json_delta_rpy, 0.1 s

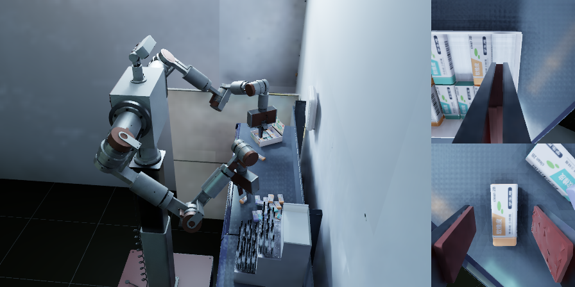R 485 -174 31, 12 13 -98, 75 -66 0, 43. L 548 293 56, 0 1 -100, -88 -48 0, 0. Camera 496 -1561 1259, -8 82 -56, 99 10 0

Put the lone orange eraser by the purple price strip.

{"right": {"position": {"x": 0.1, "y": -0.4, "z": -3.8}, "grip": 0.49}, "left": {"position": {"x": 0.2, "y": -0.8, "z": -8.1}, "rotation": {"roll": -0.1, "pitch": 0.0, "yaw": 0.0}}}
